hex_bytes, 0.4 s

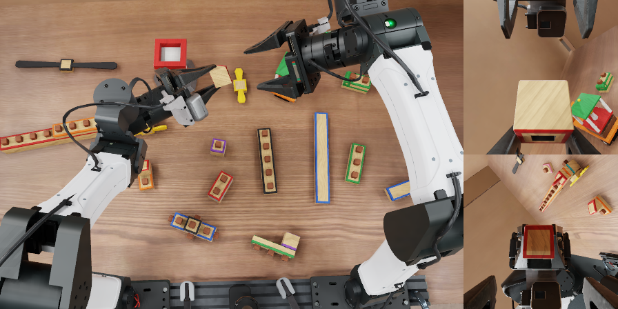R 51 578 346, -85 53 8, 36 67 -65, 60. L -29 626 354, 87 -1 50, 37 67 -64, 30. Camera 885, 1 95 31, 100 -1 0

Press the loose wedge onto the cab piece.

7F580D81D7F57FD7FF5A180080080680180A80FFFF
